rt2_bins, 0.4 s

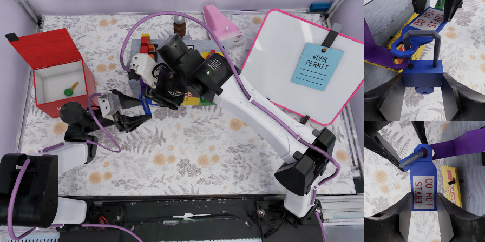R 309 73 216, 13 62 -77, 98 -21 0, 33. L 303 125 153, 30 -95 0, -95 -30 1, 42. Camera 22 27 893, 31 -1 -95, -3 -100 0

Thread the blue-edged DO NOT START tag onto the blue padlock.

0 130 128 128 128 128 128 191 131 128 128 128 128 128 168
